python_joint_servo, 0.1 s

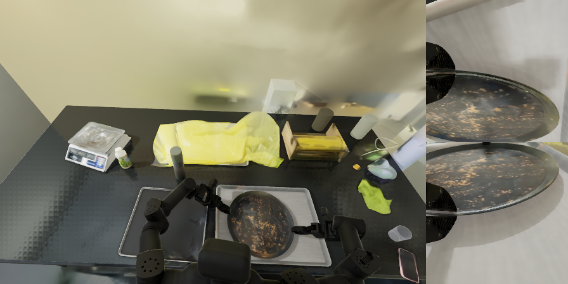R joints -48 -68 60 -55 -69 69 62, 361 -439 27, 13 73 -67, -13 -66 -74, 5. L joints -60 22 -66 -56 121 67 15, 435 -42 29, -13 -73 -68, -11 -67 74, 5. Camera -42 39 1235, 65 4 -76, 9 -100 2
right.servo_j([-0.842, -1.183, 1.042, -0.965, -1.211, 1.207, 1.085])
right.gripper.move(0.005)
left.servo_j([-1.039, 0.383, -1.145, -0.977, 2.121, 1.176, 0.260])
left.gripper.move(0.005)

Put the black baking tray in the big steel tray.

right.servo_j([-0.853, -1.257, 0.986, -1.083, -1.309, 1.283, 0.989])
right.gripper.move(0.000)
left.servo_j([-1.040, 0.445, -1.103, -1.078, 2.267, 1.190, 0.400])
left.gripper.move(0.000)
